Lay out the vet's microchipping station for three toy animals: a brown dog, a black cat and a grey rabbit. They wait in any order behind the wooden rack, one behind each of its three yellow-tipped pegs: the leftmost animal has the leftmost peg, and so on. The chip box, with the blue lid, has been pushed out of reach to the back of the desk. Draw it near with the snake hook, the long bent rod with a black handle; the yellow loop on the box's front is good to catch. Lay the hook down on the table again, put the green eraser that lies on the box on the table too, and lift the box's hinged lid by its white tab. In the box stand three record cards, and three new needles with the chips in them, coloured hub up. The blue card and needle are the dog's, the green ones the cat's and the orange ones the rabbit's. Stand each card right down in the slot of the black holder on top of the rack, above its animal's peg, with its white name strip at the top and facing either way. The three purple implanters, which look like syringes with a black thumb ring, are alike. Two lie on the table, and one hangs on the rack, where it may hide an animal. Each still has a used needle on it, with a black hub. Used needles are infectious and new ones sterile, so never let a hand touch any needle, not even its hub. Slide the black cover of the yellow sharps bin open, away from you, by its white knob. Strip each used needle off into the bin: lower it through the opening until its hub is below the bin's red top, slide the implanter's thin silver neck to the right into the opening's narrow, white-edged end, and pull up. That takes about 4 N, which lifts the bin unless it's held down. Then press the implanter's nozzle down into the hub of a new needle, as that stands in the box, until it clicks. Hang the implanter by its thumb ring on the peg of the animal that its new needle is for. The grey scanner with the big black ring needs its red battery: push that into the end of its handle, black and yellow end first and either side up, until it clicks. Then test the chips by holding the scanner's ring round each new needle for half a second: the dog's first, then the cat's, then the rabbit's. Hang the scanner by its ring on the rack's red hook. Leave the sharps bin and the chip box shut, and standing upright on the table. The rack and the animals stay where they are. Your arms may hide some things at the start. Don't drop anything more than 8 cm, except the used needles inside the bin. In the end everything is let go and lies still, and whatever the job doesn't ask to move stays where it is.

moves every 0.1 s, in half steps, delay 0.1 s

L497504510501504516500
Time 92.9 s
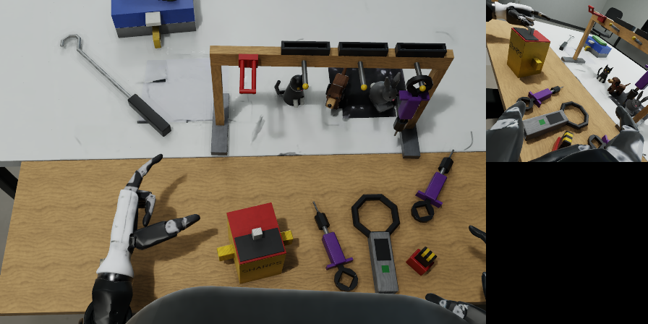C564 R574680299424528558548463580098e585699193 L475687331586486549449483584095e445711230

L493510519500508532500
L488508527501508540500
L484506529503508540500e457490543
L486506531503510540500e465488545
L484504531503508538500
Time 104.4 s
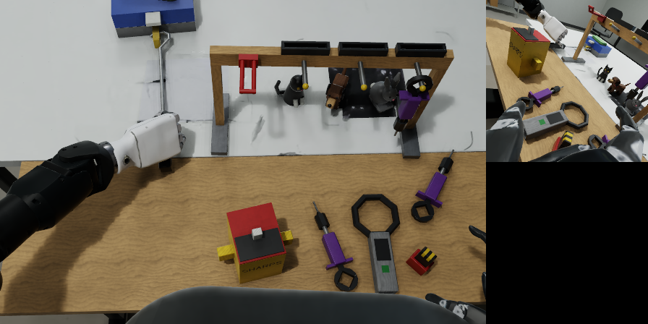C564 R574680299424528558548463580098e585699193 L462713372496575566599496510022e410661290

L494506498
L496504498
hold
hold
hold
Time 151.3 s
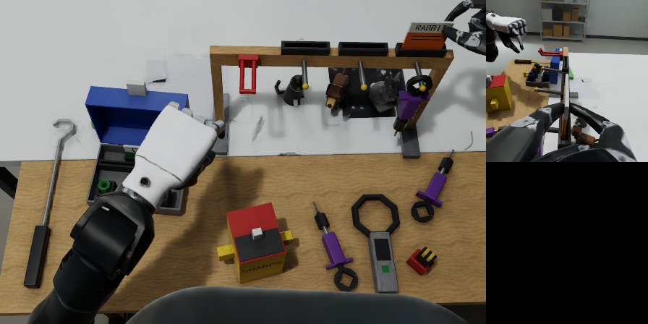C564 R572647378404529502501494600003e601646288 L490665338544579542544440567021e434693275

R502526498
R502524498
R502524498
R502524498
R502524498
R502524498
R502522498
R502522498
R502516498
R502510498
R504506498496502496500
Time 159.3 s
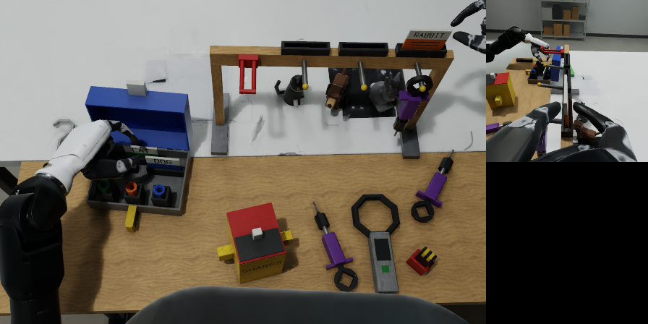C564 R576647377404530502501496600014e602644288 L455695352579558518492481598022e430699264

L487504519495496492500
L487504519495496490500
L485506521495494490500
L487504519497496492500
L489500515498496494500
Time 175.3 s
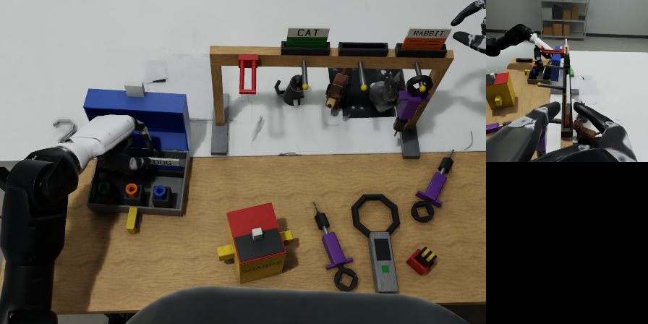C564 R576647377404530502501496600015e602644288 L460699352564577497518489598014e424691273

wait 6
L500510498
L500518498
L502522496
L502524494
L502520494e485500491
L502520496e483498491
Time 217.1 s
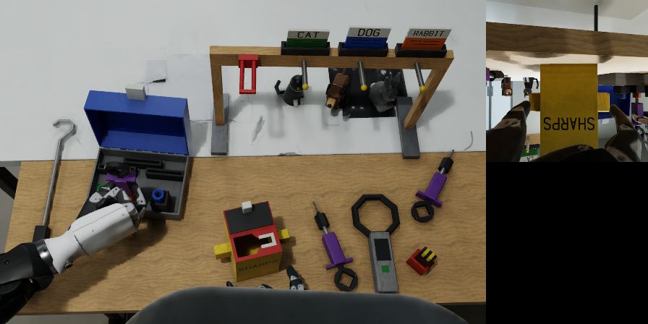C564 R508706300480534592402500478087e605681258 L452693336508530595600500492022e386671250

L504512494e504510494
L504514494
L504514494
L504512494
L502512494
L502512494
L502494500
L501476508
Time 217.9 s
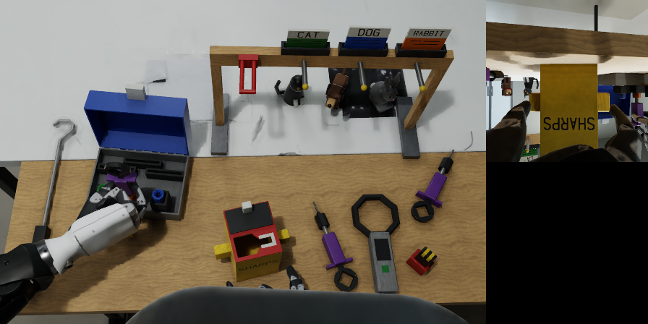C564 R508706300480534592402500478087e605681258 L452693336508531595600500492022e386671250

L499456510
L499436510
L499412508506500500490
L499396510510498499490
L517402513510498497490
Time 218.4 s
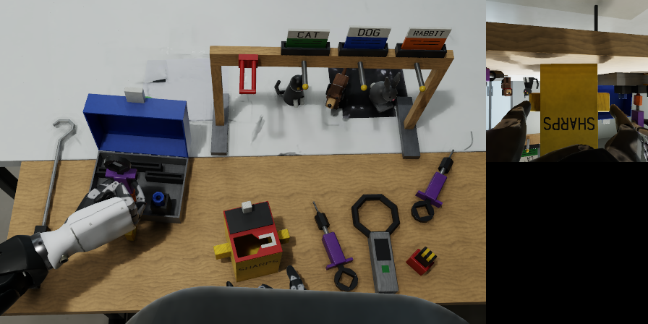C564 R508706300480534592402500478087e605681258 L453684335508536593600501491022e384667252

L539416515508498497490
L563440518510500495490
L577456519510500493490
L581470518508500493490
L583472518507500491490
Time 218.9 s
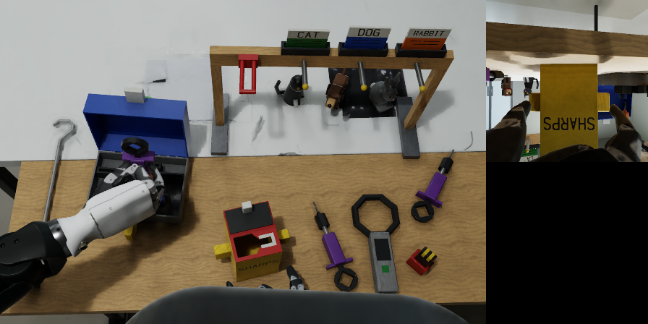C564 R508706300480534592402500478087e605681258 L464677337506536593600501493022e388667260

L585470518509500491490e547512567
L587472516507500491490e549504571
L587464518510500493490
L588460522510500493490
L587470518508500493490
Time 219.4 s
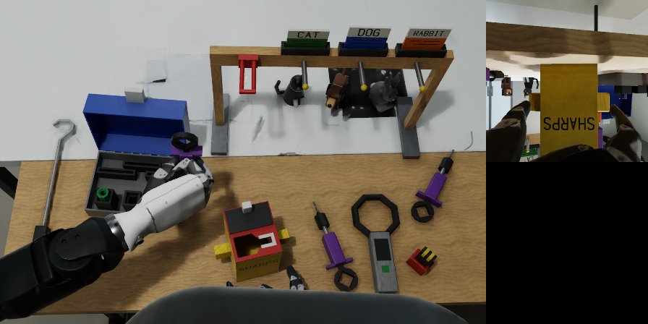C564 R508706300480534592402500478087e605681258 L483677340506535594600500494022e400671273

L587472518505500492490e563492568
L587472518505500492490e563482570
L586464520508500493490
L586460522508498493490
L589468516506500494490e576486559
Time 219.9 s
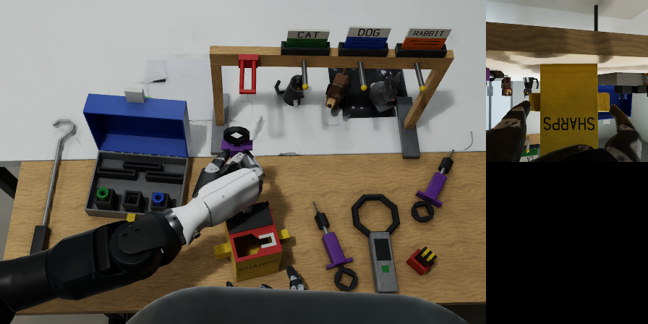C564 R508706300480534592402500478087e605681258 L501677343505534594600498496022e414672285

L589472514506500494490e574478557
L587466518506500496490
L588464520506500494490
L589470518506500494490
L587476516e581474539
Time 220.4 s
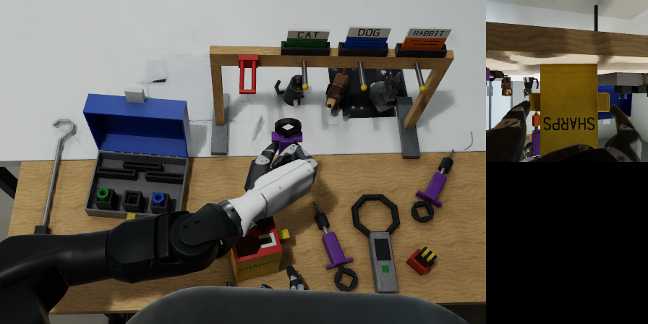C564 R508706300480534592402500478087e605681258 L520677346505533594600498496022e431671295

L587476516e581466539
L587468518504502496490
L557464514504500496490
L559472512504500496490
L567478517
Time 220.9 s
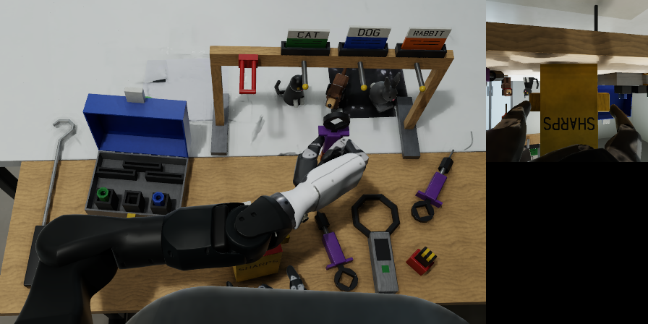C564 R508706300480534592402500478087e605681258 L535676348505533594600499495022e448667300

L580482521
L587476518e585470512
L587476518504500498490e587466510
L579474519
L559472512
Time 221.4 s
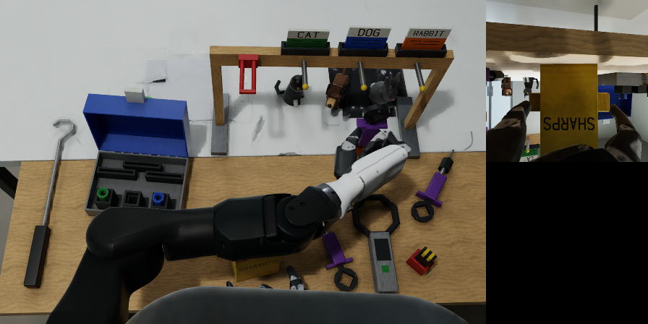C564 R508706300480534592402500478087e605681258 L552678353503533594600502496022e463665301

L549476511
L543478513
L537480515
L535476510502500496490
L529478510
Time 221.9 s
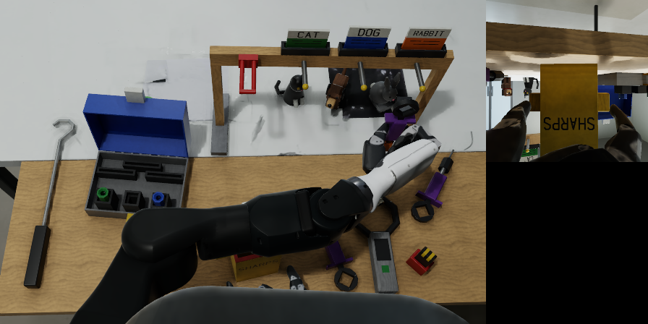C564 R508706300480534592402500478087e605681258 L561678355504533594600502495022e473663300

L523476510
L519478509
L519478509
L519480509
L517480509
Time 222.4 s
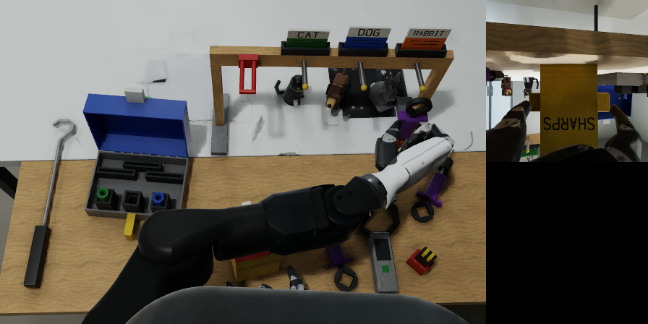C564 R508706300480534592402500478087e605681258 L565678356504533594600503495022e478662299

L513478507
L507476508
L502476506
L501478508
L501478508
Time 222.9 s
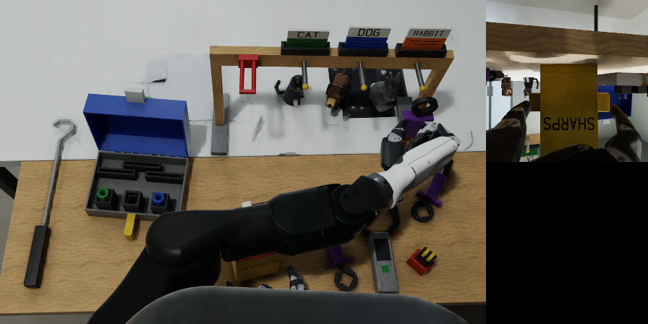C564 R508706300480534592402500478087e605681258 L567678356504533594600503495022e480661298

L501478508
L500484506
L498492502
L498496502
hold
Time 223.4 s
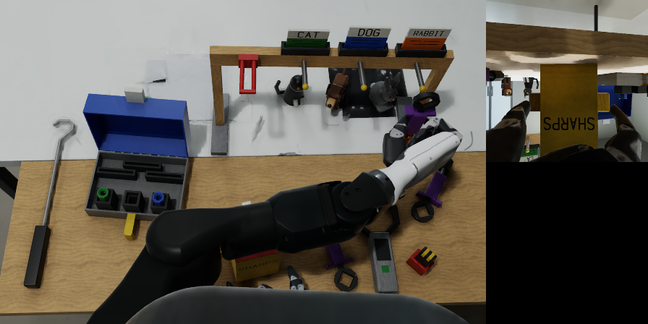C564 R508706300480534592402500478087e605681258 L567676356504532595600500495022e481660299

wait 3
L499502516
L498502528
L498502524
L499502520
L503504518
L503504518
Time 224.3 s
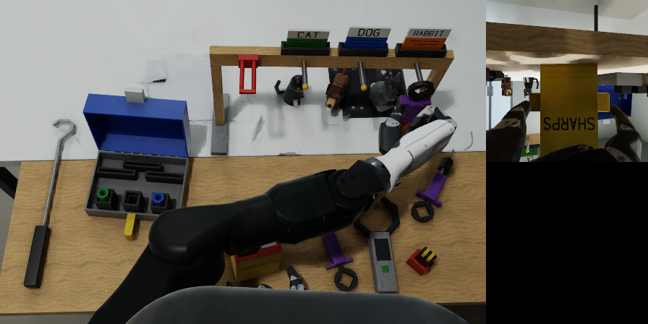C564 R508706300480534592402500478087e605681258 L566676362504532595600500496022e482659298

L503504514
L505506508
L504510506
L503514508
L502514506
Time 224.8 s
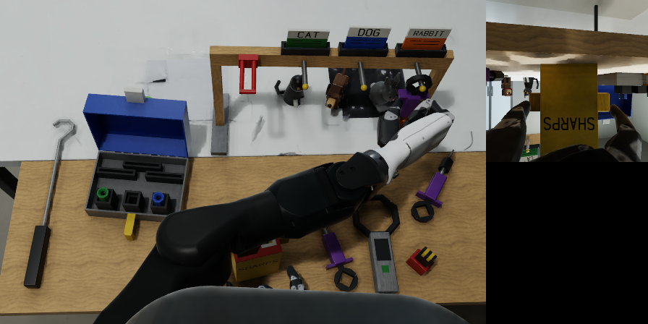C564 R508706300480534592402500478087e605681258 L566678366504532595600500496022e484659298

L502510502498502500529
L502508498498502500529
L502506498498500502519
L500506500498500502506
L500506498
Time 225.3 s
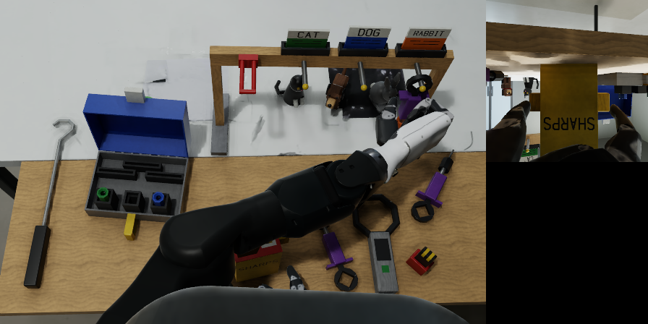C564 R508706300480534592402500478087e605681258 L566678366504533594600500496039e485659297

L500504498
L500504498
L500504500
hold
hold
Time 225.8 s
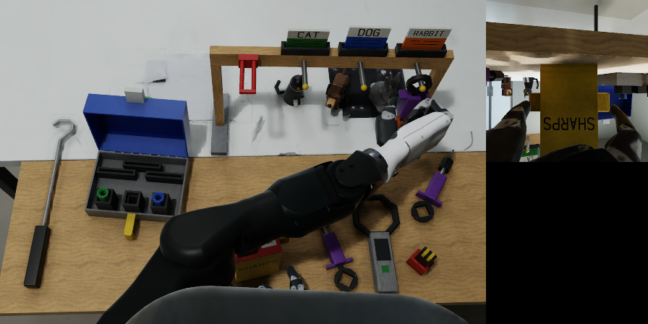C564 R508706300480534592402500478088e605681258 L566679366504533594600500496039e485659297

hold
hold
hold
hold
hold
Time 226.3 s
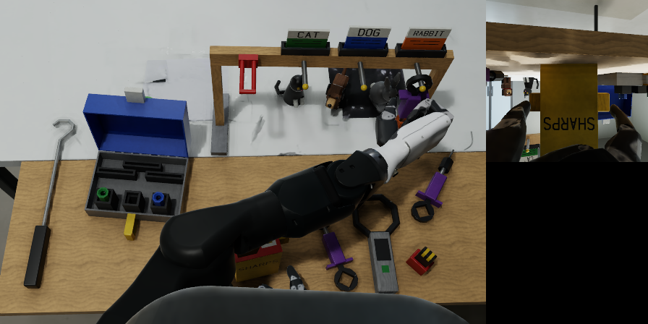C564 R508706300480534592402500478088e605681258 L566679366504533594600500496039e484659297

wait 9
L499502482
L497502462
L497496450
L492496448
L467494452502510498500
L447496454502520496500
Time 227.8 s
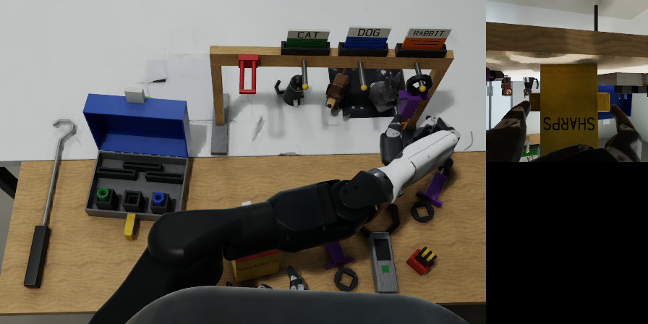C564 R508706300480534592402500478088e605681258 L567676354508533594600499492039e477662299

L428502469500518496500
L420504475500518496500
L422502469500520496500
L426500469500518496500
R520496497490500497500 L426500469500518494500
